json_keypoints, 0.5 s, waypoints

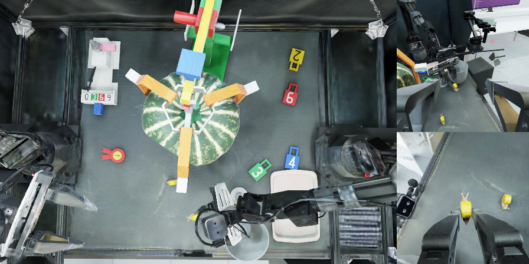R -169 -5 118, -24 75 -61, 96 30 -1, 13. L -135 213 343, -34 -90 -27, -94 35 -1, 62. Camera 0 -2 853, 9 0 -100, 1 -100 0
{"right": {"points": [-139.7, -95.2, 191.0, -184.5, -9.7, 117.8, -153.1, 0.0, 117.3]}, "left": {"points": [-95.0, 321.6, 375.1, -173.6, 227.4, 342.9, -96.7, 198.7, 343.6]}}

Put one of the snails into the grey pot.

{"right": {"points": [-166.8, -104.8, 272.6, -212.5, -69.6, 166.9, -200.6, -53.7, 169.0]}, "left": {"points": [-96.4, 320.1, 374.5, -175.1, 226.3, 342.2, -99.6, 197.4, 343.5]}}
